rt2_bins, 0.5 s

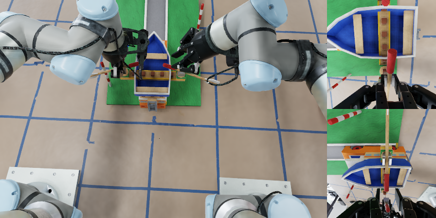R 419 -69 276, 11 58 -81, -99 -2 -15, 33. L 415 101 228, 14 0 -99, -99 -1 -14, 23. Camera -4 -44 900, 39 1 -92, 5 -100 1

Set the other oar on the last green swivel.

0 128 128 128 128 128 128 156 129 128 124 128 128 128 255
